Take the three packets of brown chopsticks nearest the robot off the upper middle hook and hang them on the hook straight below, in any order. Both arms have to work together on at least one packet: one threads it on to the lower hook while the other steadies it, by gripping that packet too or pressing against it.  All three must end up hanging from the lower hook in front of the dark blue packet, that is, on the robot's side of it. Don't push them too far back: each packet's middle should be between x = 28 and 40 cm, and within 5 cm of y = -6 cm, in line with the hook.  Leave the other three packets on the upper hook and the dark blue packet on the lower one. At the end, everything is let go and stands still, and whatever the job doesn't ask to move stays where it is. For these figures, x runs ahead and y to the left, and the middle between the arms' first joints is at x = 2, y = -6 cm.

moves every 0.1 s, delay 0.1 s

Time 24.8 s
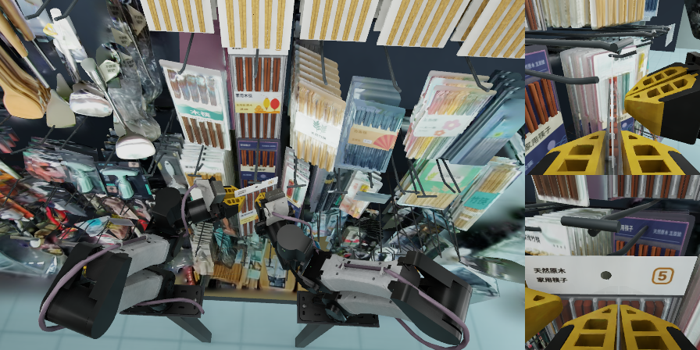C558 R499683351463507592593498538000 L489684350592503538538500408009

L501497501
L501497502
L501497502
L501497502
L501497502
L501497502
L501497501
L501496501
L501496501
L501496501
L501496501
L501496501
L501496501
L501496501
R499497502 L502494501503500499492
R497495503 L502492501504499499492
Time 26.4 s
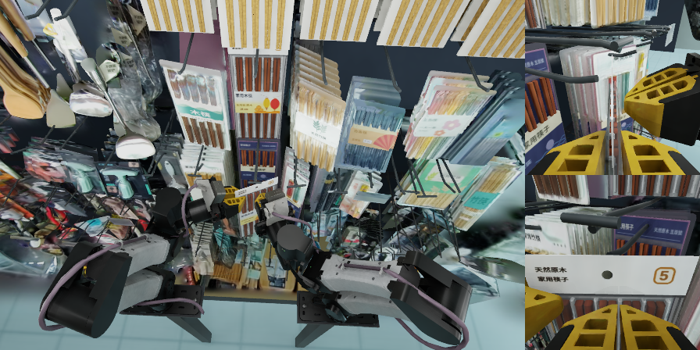C558 R499684351462508592593498538000 L489683349593503538538499407009

R496493503 L502492501504498499492
R495491504 L501495501503498499492
R494489506 L500495501503499499492
R494488507 L500497500
R493487506 L500500499500501500492
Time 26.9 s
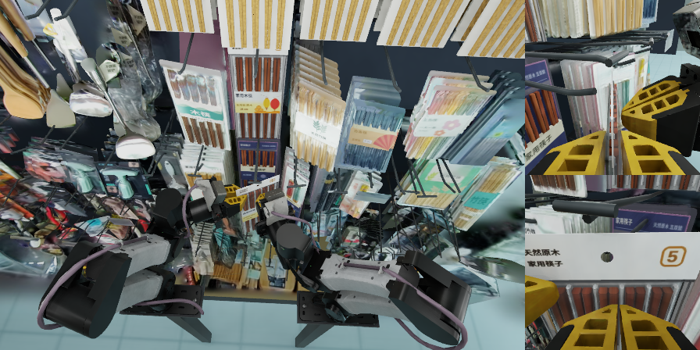C558 R499685351463510592593497538000 L490681349592500539539502408009

R493486508502499503500 L499500500500500500492
R493486510502499503500 L499500502
R493486510502499503500 L498500503500498500492
R493485510502499503500 L497500504500497500492
R493485510502500503500 L497500504
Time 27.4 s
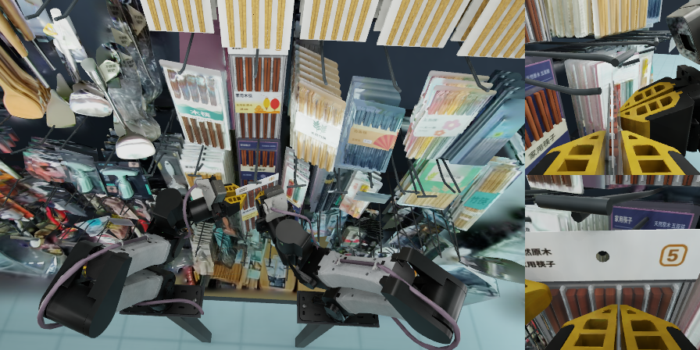C558 R499686354462511592592497538000 L489682351591500541541502409009

R493485511503500503500 L497500504500497500492
R494486511503500503500 L498501505499497500492
R494486512503500503500 L498501505499496500492
R494487511503499502500 L500502506499495501492
R494488512503499502500 L500503507498494501492
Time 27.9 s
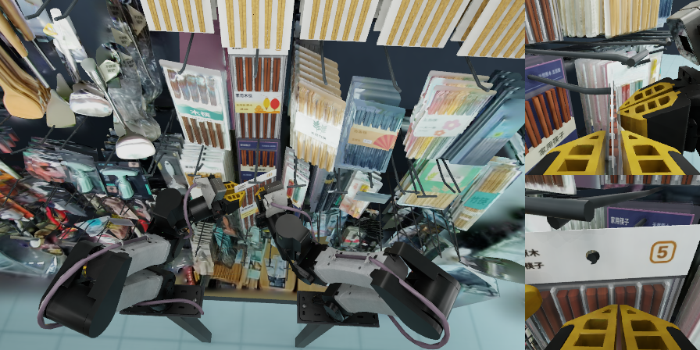C558 R499686357463511592593498537000 L489682353589501546546502411009

R493487509503499502500 L500502505499495501492
R492487509503499502500 L500500505500495500492
R493488510503499502500 L501501506500494500492
R493488510503499502500 L501502506499494501492
R493489510503499501500 L500503507499495501492
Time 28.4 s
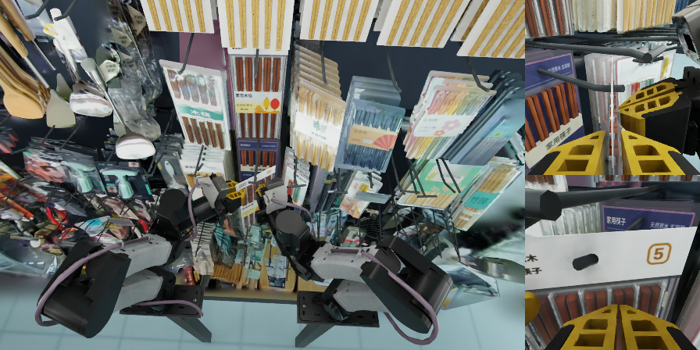C558 R499687360463511592593498537000 L489683355585502553553501415009

R493489510503499501500 L499503508
R493488510503499501500 L500503508
R494487508503499501500 L500502506
R493486506503499502500 L500502504
R493486505503499502500 L499501502
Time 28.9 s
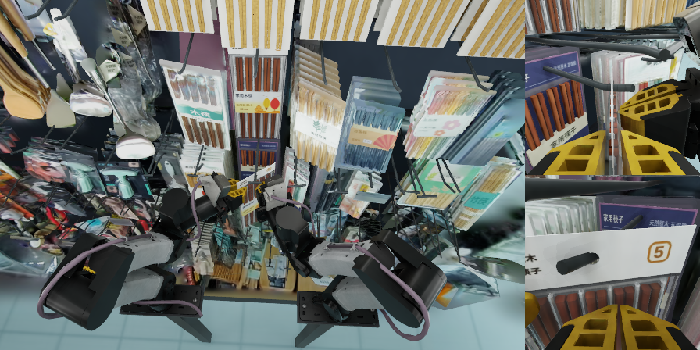C558 R499688361463512592593499538000 L489683356584502554554500416009

R494486505503499502500 L499501502
R494486505503499502500 L499501502
R494487504503500502500 L499501502
R494486504504500502500 L499501502
R494486504504500502500 L499501502
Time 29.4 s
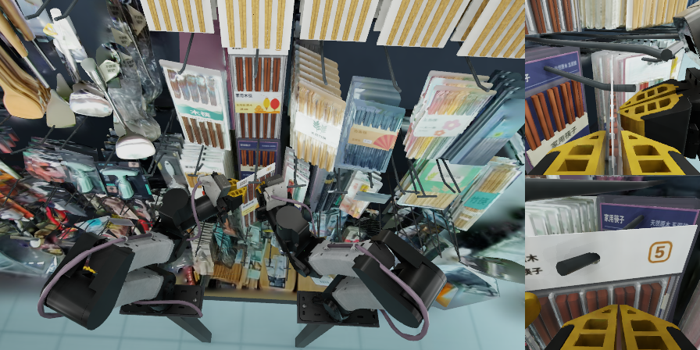C558 R499688362462511592593499538000 L489683357584502555555500416009

R494487504503500501500 L499501502
R494488504 L499501502
R494488504
R494488503
R494488503
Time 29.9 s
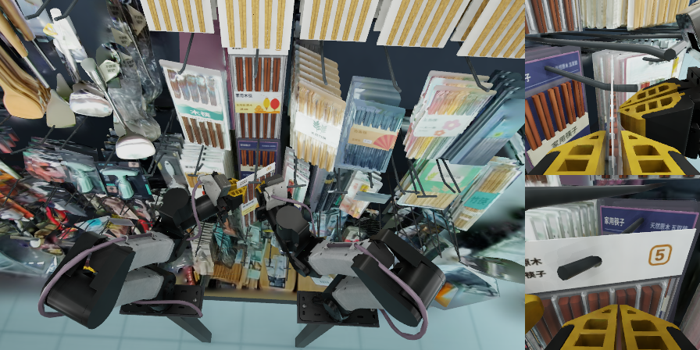C558 R499687362462511592593499538000 L489684357584503555555500416009

R494488503
R494488504
R494488504
R494488503
R494488503
R494488503
R494488503
R494488503
R495489503
R497492503 L501500498
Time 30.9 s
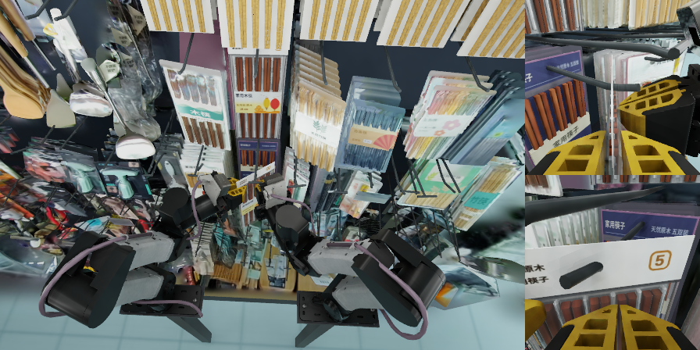C558 R498686362462510592593499538000 L489684358583503555555501417009

R498495502 L502500498
R498497501 L502500498
R498497501 L501500498
R504496487 L501500498500502499514
R510496474 L501500498500502499513
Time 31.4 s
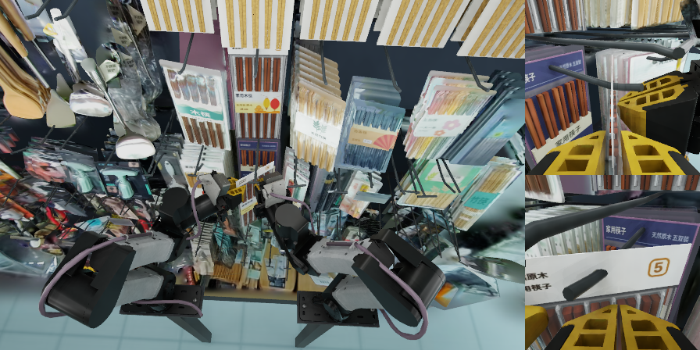C558 R498685362462510592592498538000 L489684358583503555555501417011

R517494463 L490498490500501500510
R525502460 L477495483
R526496465499503499500 L471481479502497499500
R526485470500504500500 L473475476502496499500
R520462485501505502500 L485461483502491499500
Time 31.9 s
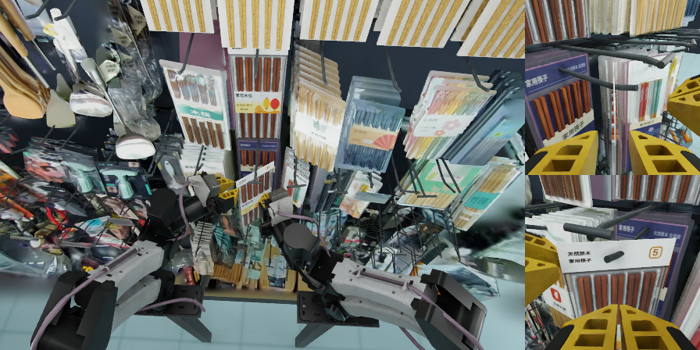C558 R502681346458510590591496542000 L481679352583504556556499417021

R514443498501505504500 L494444494503486499500
R508428506502504505514 L498426504506481498505
R506428506502503505506 L496424510505477498505
R505431507502503504506 L492429513503473498500
R503434508502503503500 L490431514502471499500
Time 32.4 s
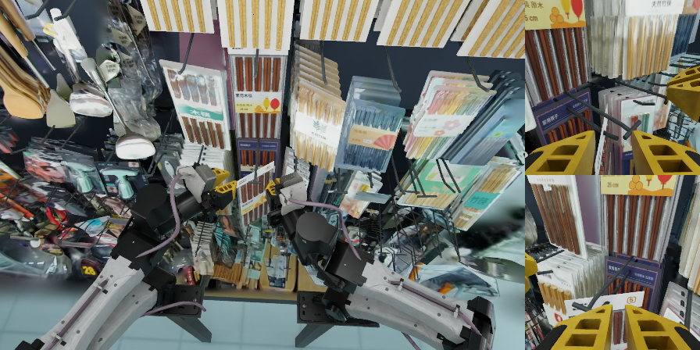C558 R506652346462506592593498538006 L483653347576503565565501424025

R502437509502503502512 L488433516501470499500
R502438509502503501509 L486435517501469498500
R501437509502503501512 L485435516501469498505
R501437509502503500509 L485436515500469498505
R501437508502503500508 L485436514500473498500
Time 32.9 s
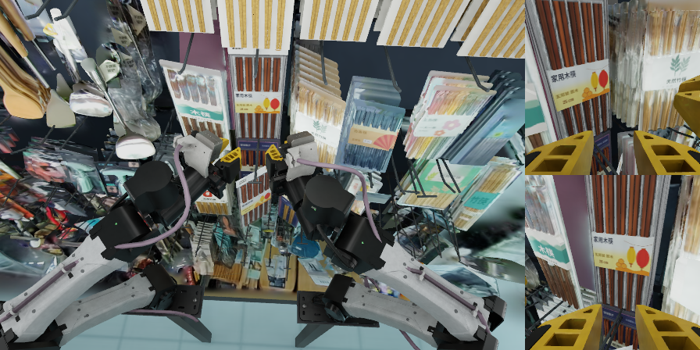C558 R507623349467503594594500534026 L486624349558502582582502442030

R501437507502502500505 L485436512500476498500
R501436506 L486436509500482498500
R501436506 L490435507501487497500
R500459504 L492458505501491497500
R498484503 L494482503500494498500
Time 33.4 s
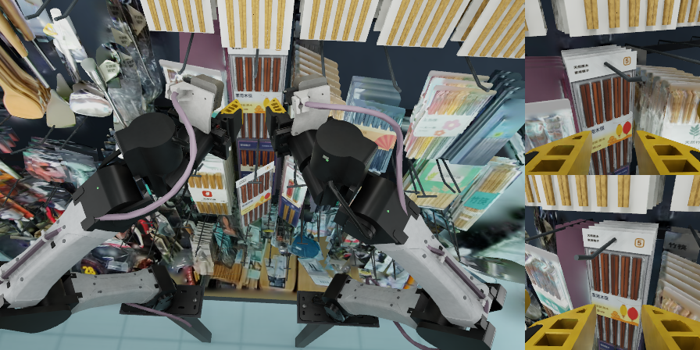C558 R507595352469501595595500531031 L485597353543501590590502457030

R497504502 L495500501499496500500
R498504502 L496501500499497499500
R498504502 L496501500499497499500
R498504502 L496501500499497499500
R498504502 L496500500499497499500
R498504502 L497501501499497499500
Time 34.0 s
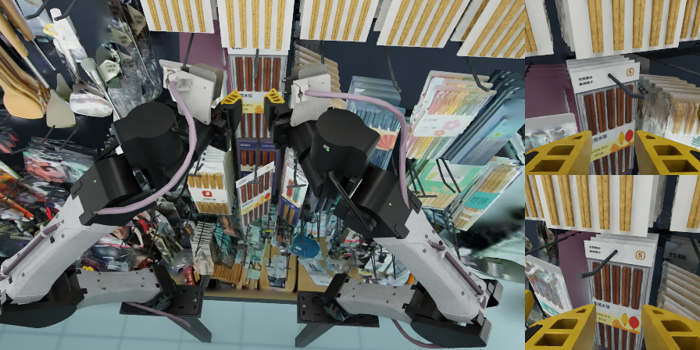C558 R507595352468501595595499532031 L484597353542502591591503458030

R498504502 L497501501500497499500
R498504502 L497501501499497499500
R498504502 L497502501499497499500
R499503501 L497501501499497499500
R499503501 L497502501499497499500
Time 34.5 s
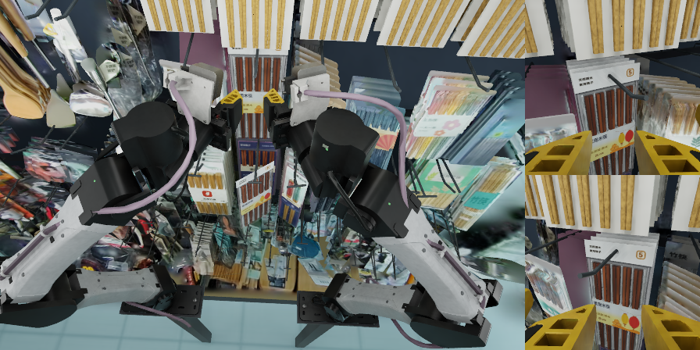C558 R507596352468502595595499532031 L484596353542502591591503458030

R499502501 L497502500500497499500
R500502501 L496502500500497499500
R500502501 L496502500499497499500
L497502500
L497502500
L497502500
L497502500
L497502500
L497502500
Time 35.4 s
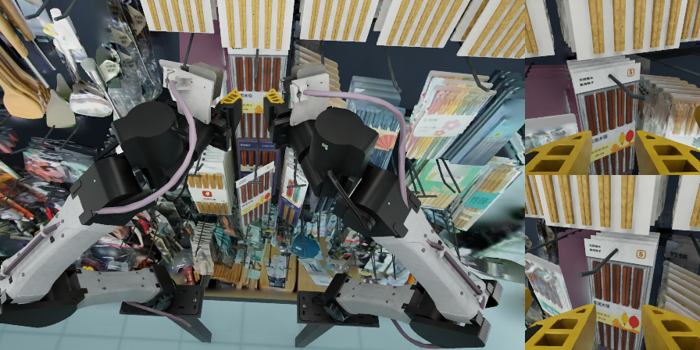C558 R507596352468502595595499532031 L484596353541502591591503459030

L497502500
L498502500
L499502500
hold
hold
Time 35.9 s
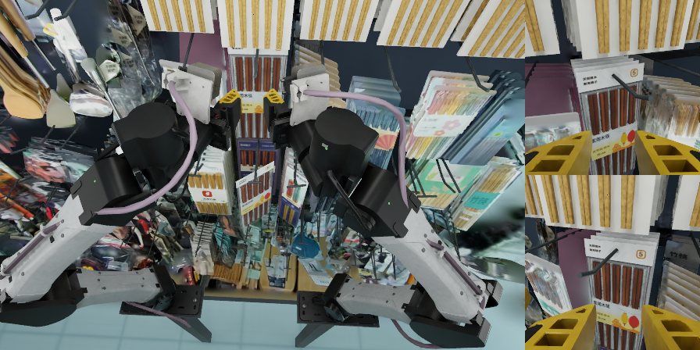C558 R507596352468502595595499532031 L483596353539502592592502461030

hold
R501502514499498500500 L499502515500503500500
R502502529500495500500 L498502530500506501500
R497502526500493500500 L501503529500507501500
R490502526500488501500 L510503530500513501500
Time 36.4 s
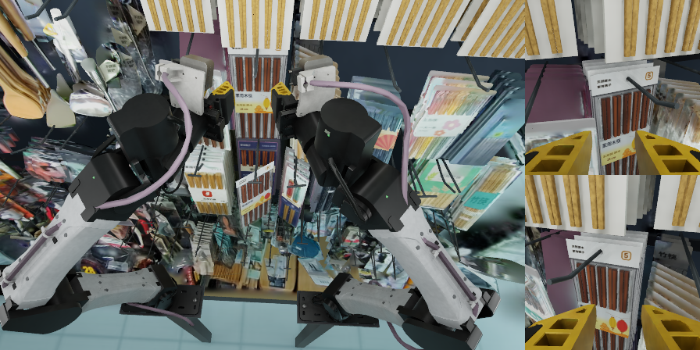C558 R511597360471503596596498529031 L480597360537502593593501463030

R489501529501486501500 L512503534501515500500
R490501525501488501500 L510501527501513500500
R487503526501486501500 L511502527502515500500
R490502529502485501500 L509500532503515499500
R492502524502488501500 L506501527502512499500
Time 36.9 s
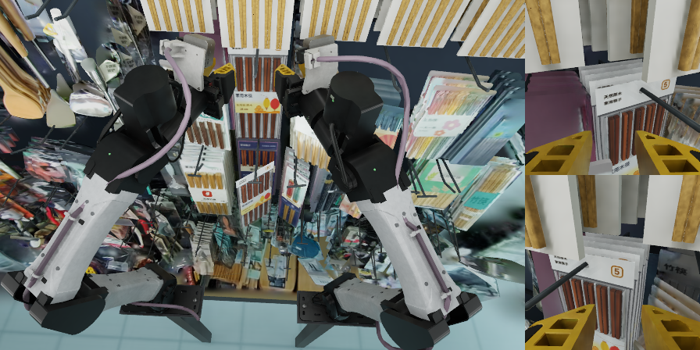C558 R512597373462500593593499538031 L480596374546499589589500454030

R489504522501490501500 L509505525501510500500
R490501522502492502500 L507501524503508499500
R492500521502495502500 L505499522503505499500
R491501517501496502500 L506503520502504499500
R486499509502497502492 L511501512502503499494
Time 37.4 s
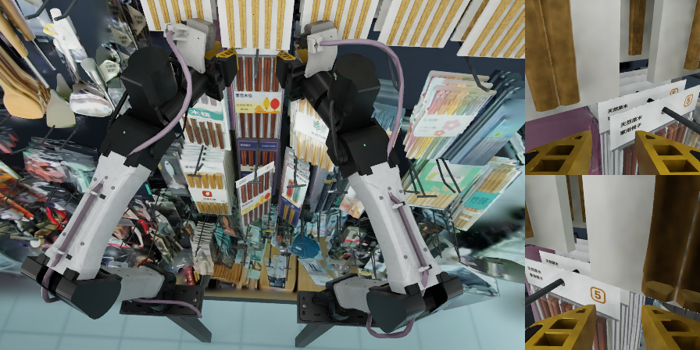C558 R510599383455498589589499545031 L483598384552496585585500448030

R484496504502498502492 L513500507502502499494
R483497502501499502494 L515502505501501500494
R481499502 L517503504
R488497500 L510502502
R490497497 L509502498
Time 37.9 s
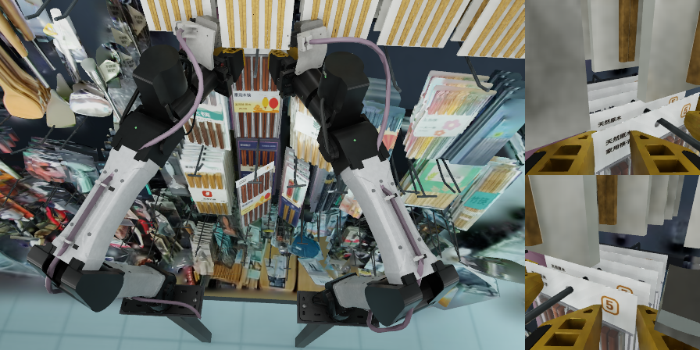C558 R507598384455496589589499545022 L486597385550494586586500449022

R490497485499499501500 L509501486499503502500
R491496474498498500500 L509500474498503502500
R491496460497497499500 L508500461497504503500
R491495452497496499500 L508500454496505504500
R491495466499496500500 L508499467498506503500
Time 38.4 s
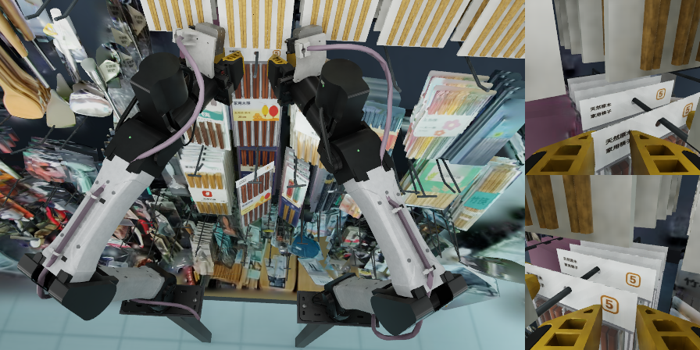C558 R506598375457501591591499543022 L485598375549499587587499451022

R491495471499497500500 L508499474499505502500
R491498472499497500500 L509501476499504502500
R502496478499505500509 L499500477499506502510
R511495487500511501509 L490500480499509502510
R513496506501512501505 L491503486499513503505
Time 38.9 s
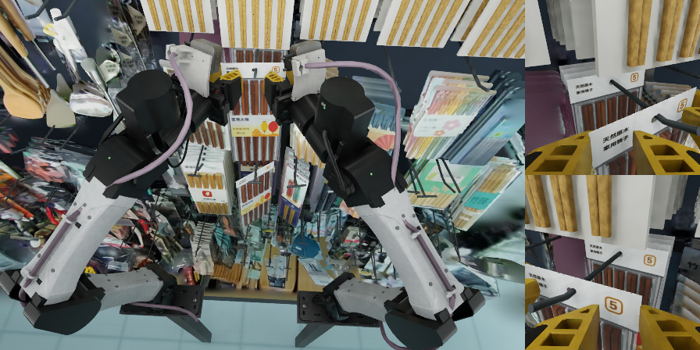C558 R505598366459503591591499541030 L484598366552503585585500448031

R512495519502510502500 L496505487498517503500
R507496526503506502500 L503508486498520504500
R503498531503503501500 L507509485497522504500
R500500523 L507508483498523504500
R497500514 L506507482499524503500
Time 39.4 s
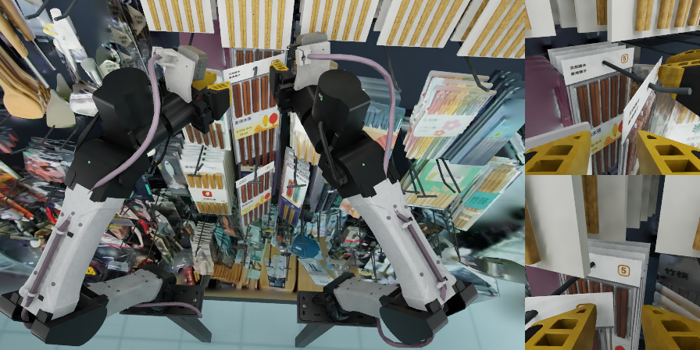C558 R510598375469500595595499531030 L481602363566510575575498434031

R498500491499500500491 L506502485501518502500
R500501473498503500491 L507499487502513501500
R503501463497505499500 L505499491502508501500
R516498461500506501500 L501499495502505501500
R525498466502507502500 L499499497502503501500
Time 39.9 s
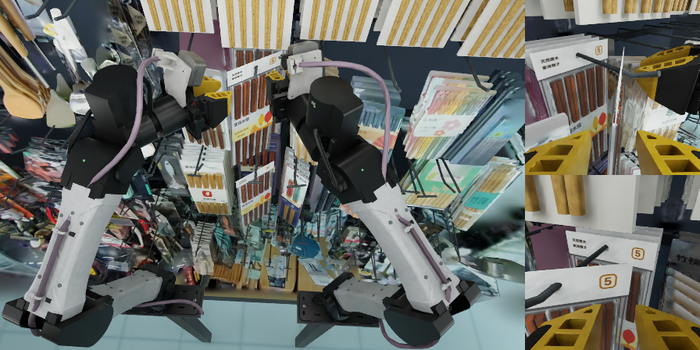C558 R508600367467505594594498533022 L483603360576511565565498424031

R525502471501506502500 L498499498502502501500
R518503478501504501500 L498499499
R514505486500504501478 L498499499
R511507490500504501478 L498499499
R510507492500504501495 L498499499
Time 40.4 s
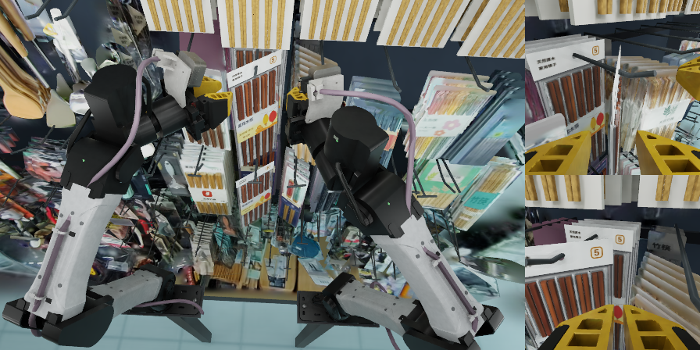C558 R515602358472503596596498528000 L483603359576511564564498423031

R510505492500504501500 L498499499
R510502492500504501500 L498499500
R509501493500503501500
R509502493500503501500
R508503493500503501500
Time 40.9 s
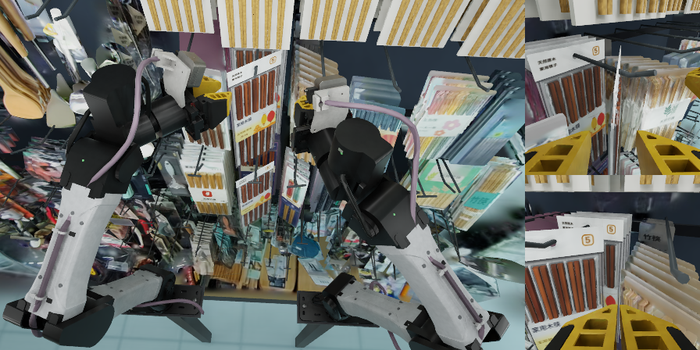C558 R518604355475503597597498525000 L483603359577511563564499423031

R506503495
R504501496
R502500498
R501500498
R501500498
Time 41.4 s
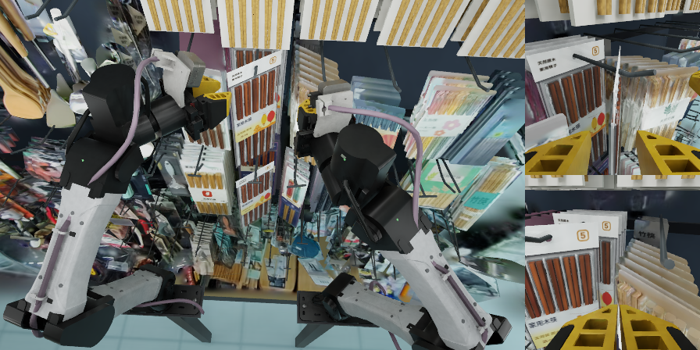C558 R519605354476503597597498524000 L483603359577511563564499423031

R501500498
R501499498
R501499498
R501499498
R501499498
R501499498
R501499498
R502499499
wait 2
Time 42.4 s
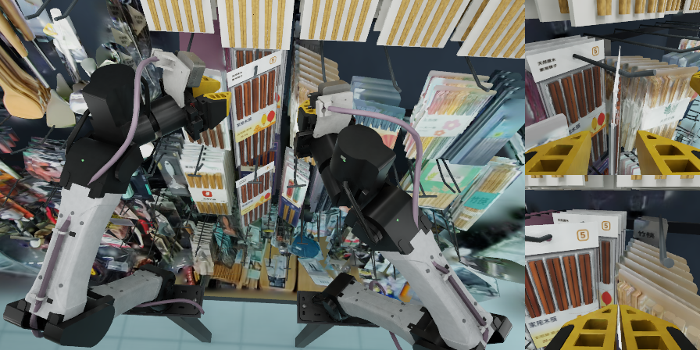C558 R519605354477503597597498524000 L483603359577510563564499423031

hold
R501504499 L508501506500503500500
R501508499500501501500 L516502512500506500500
R502511499 L522505516500506500487
R501510499501502502500 L523507516499506500487
R500510499501502502500 L518505507499505500483
R500510499501503501500 L510505502498503500488
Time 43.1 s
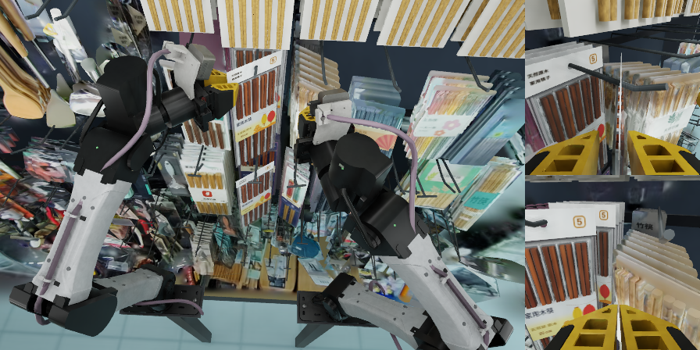C558 R519609353478503597597498522000 L487603364580508560560501420012

R501510500500503501500 L507504500498502500489
R502510500500503501500 L505504502498500500492
R502510499501503501500 L504501493498502500492
R502510499501502502500 L503498484499504499492
R502510499500502501500 L503494477500509498492
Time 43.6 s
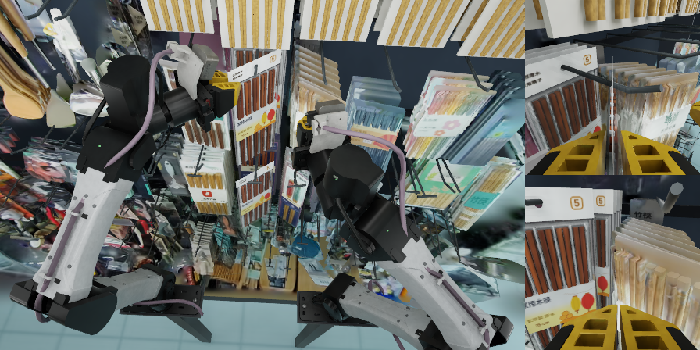C558 R520614353481503598598497519000 L488602363581508559559501419009

R501510500500502501500 L503491472500514497492
R500510499501502502500 L505490470500517496492
R501511499501503502500 L505490470500518496492
R501511499500503501500 L507488467500519495492
R502511500500503501500 L508486462501520495492
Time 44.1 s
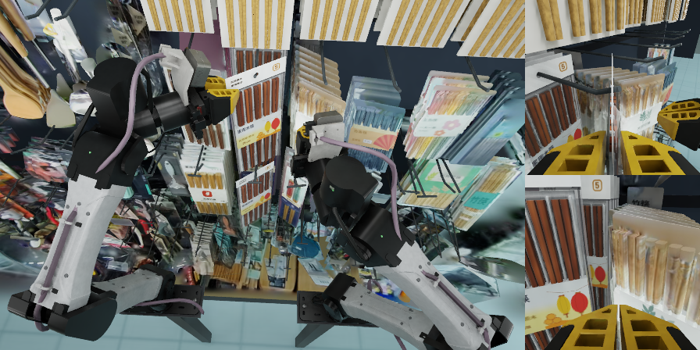C558 R520620352483503599599497517000 L488599355589504546546500411009

R502510500500503501500 L508491457500522497492
R501511499 L504498459498521499492
R501509499 L501515468497516503492
R501509499501502502500 L499531475495512507492
R501506500 L498534483497509507492
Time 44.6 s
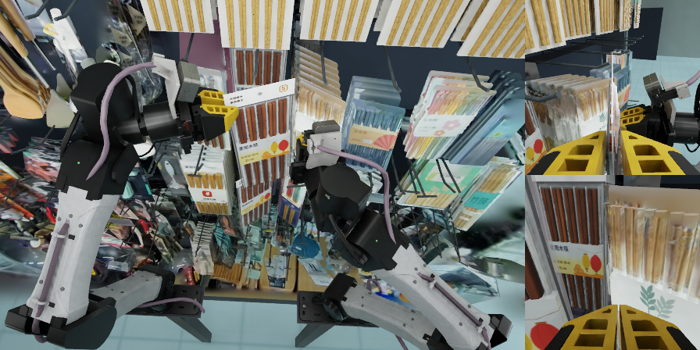C558 R521624352486503599599497514000 L489601341597505525525497403009

R500507500 L499535491501506504492
R500506500500502501500 L501539495502504502492
R500507499 L502543497501503501492
R500504499 L502531498
R500504500 L502532498
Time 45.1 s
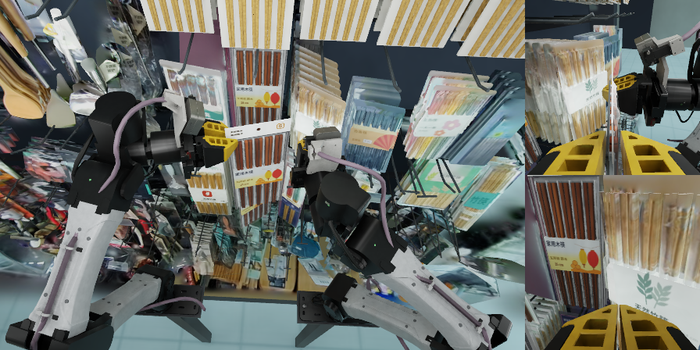C558 R522627351487503599599497513000 L488616339597509521522499402009

R500505500501501502500 L502535498
R500506499 L502543497
R500505499 L502532498
R500504500500501501500 L502532498
R500505500 L502535498
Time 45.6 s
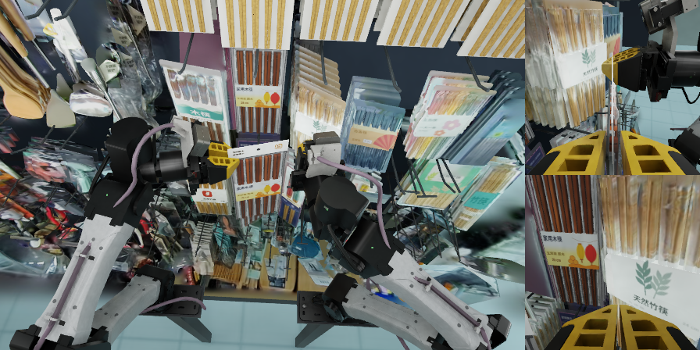C558 R522629351489502599599497511000 L488630339597508521521500402009

R499506499501502502500 L502543498
R499504499 L502533499498502501492
R500505499 L503533499498502501492
R501505500 L503535498
R501506500500501501500 L502543497
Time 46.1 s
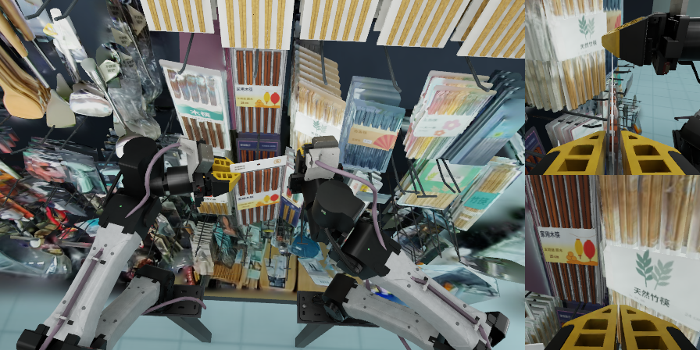C558 R522632351490502600599498510000 L488644340597508521521501402009

R500504500 L502533498498502500492
R500505499 L503532498
R500506499501501501500 L503535497
R500507499501502501500 L503545497497502500492
R500505500 L503534497496502501492
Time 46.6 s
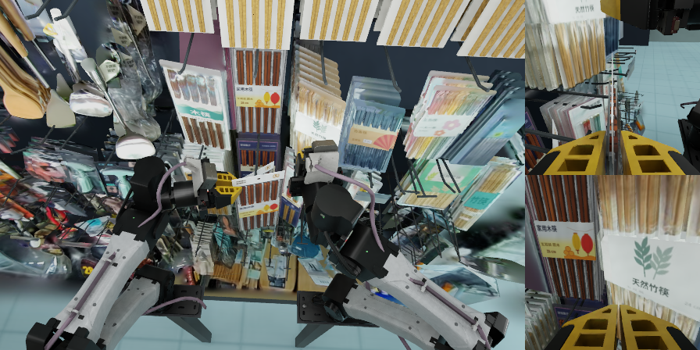C558 R522634351491502600600498509000 L488660340597507521521503402009

R492514497499498501500 L503534497496502501492
R484524493499493501500 L503537497497502500492
R479533490498491501500 L503547497496502500492
R484524493499493501500 L503537497495502501492
R483523494499492501500 L504530498494502501492
